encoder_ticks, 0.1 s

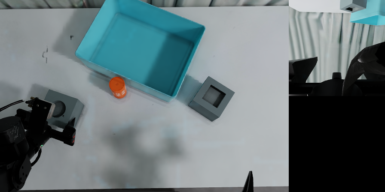R joints 1 3 2 -4 3 -2, 243 -257 261, 100 -3 -9, 3 100 -5, 97. L joints 9 112 36 28 18 20, 393 260 55, 67 -21 -71, 31 95 1, 96. Camera 268 2 763, 26 1 -96, 2 -100 0
2057,2082,2073,1999,2080,2026,97,2148,3321,2456,2365,2254,2277,96

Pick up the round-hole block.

2057,2082,2073,1999,2080,2026,97,2149,3327,2454,2374,2256,2276,96
